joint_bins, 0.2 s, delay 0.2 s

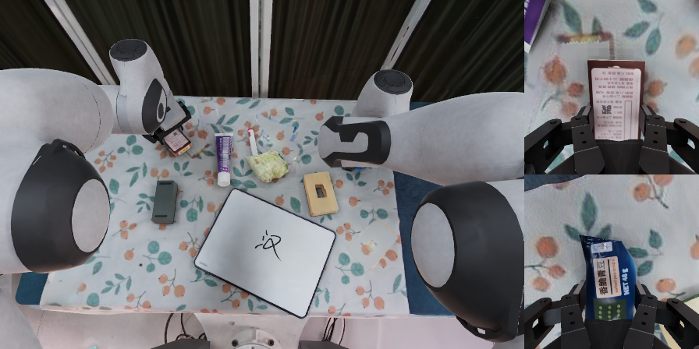R joints 0 31 0 -121 -1 152 62, 577 -248 30, 1 -1 -100, -96 29 -1, 50. L joints -1 38 0 -107 0 145 92, 635 248 30, 0 0 -100, -68 73 0, 47. Camera 177 -7 853, 38 0 -92, 2 -100 1

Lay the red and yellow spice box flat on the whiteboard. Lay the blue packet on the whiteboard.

128 120 128 127 128 120 128 150 128 120 128 127 128 122 128 19
